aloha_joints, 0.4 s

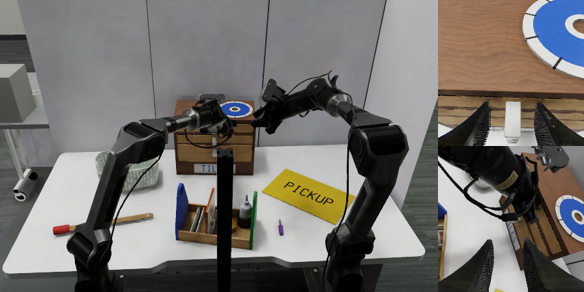R joints 11 81 -70 47 49 -91, 348 -117 321, 47 67 -57, 88 -32 35, 26. L joints -44 123 -108 45 45 -60, 496 1 211, 76 -3 -64, -4 -100 0, 39. Camera -657 28 870, 84 -3 -54, -4 -100 0
[-0.761, 2.146, -1.885, 0.789, 0.790, -1.039, 0.39, 0.191, 1.421, -1.214, 0.828, 0.850, -1.594, 0.26]

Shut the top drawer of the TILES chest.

[-0.781, 2.100, -1.806, 0.815, 0.769, -1.078, 0.40, 0.191, 1.421, -1.214, 0.828, 0.850, -1.594, 0.25]
